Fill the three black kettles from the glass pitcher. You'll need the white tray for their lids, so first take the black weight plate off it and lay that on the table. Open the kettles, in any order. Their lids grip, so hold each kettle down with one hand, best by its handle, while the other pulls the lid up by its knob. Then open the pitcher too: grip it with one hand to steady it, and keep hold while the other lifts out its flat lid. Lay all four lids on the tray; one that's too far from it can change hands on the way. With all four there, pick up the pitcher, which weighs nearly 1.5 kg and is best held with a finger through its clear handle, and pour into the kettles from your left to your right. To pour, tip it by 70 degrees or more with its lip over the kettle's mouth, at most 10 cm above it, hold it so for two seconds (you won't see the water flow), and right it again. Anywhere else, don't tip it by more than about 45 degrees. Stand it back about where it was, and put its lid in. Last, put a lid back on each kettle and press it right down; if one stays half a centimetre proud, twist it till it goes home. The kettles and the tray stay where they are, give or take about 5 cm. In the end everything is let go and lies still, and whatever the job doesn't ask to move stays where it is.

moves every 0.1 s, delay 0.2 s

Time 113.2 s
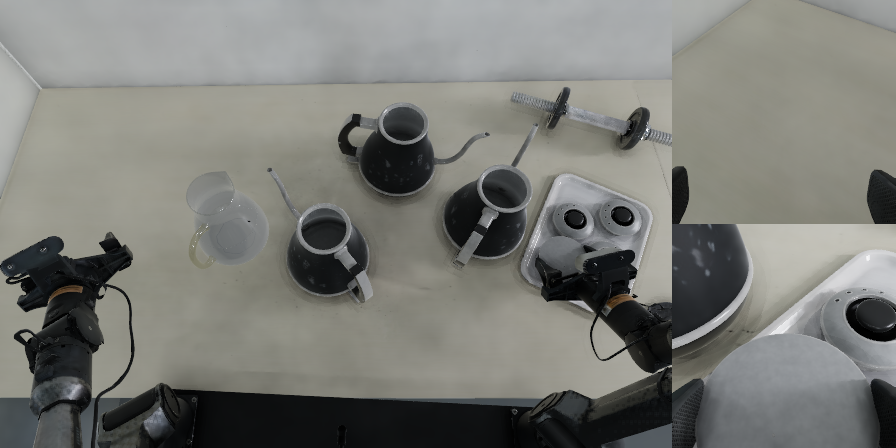C567 R600707318480558579597500524088 L391673312461557572588499548098

R500501499499500500514
R499501499499500500512
R499500499499500500509
hold
R501495500
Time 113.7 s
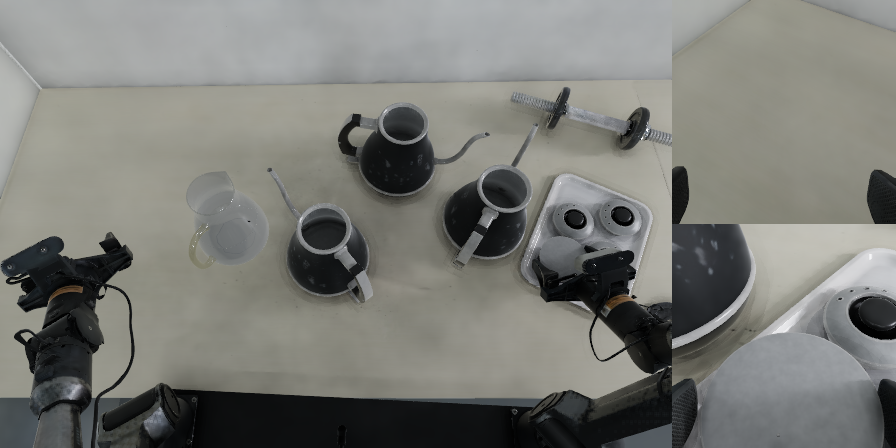C567 R599707317480558579597500525098 L391673312461557572588499548098

R502490500
R504477495
R505467491
R497459488502498499500
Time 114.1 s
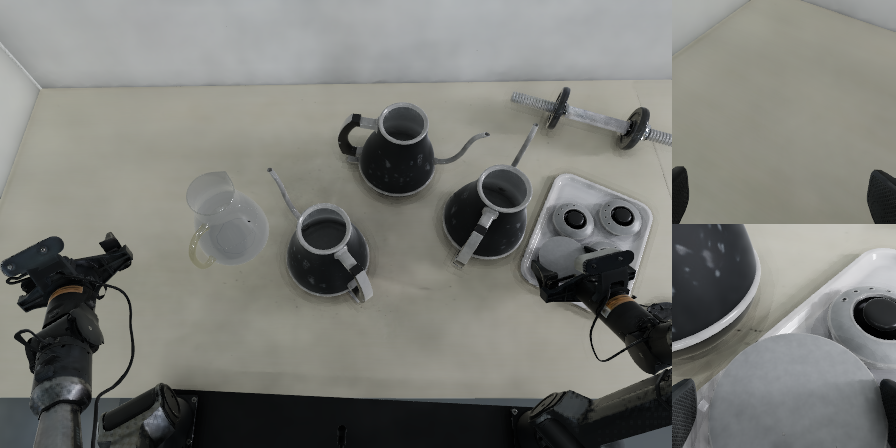C567 R599704317479558578597501525098 L391673312461557572588499548098

R488456486503495500500
R470456489504492500500
R455456492505490502500
R445457496507489503500
